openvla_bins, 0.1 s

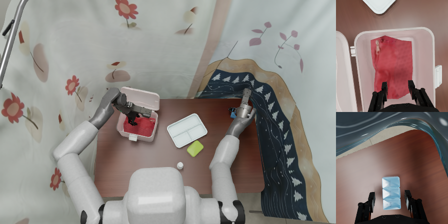R 426 -6 1424, 13 -2 99, 95 31 -11, 55. L -178 45 1285, 26 43 87, -22 90 -38, 41. Camera 1355, 1 -38 -92

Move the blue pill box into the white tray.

128 128 130 128 128 128 189 128 128 128 128 128 128 145
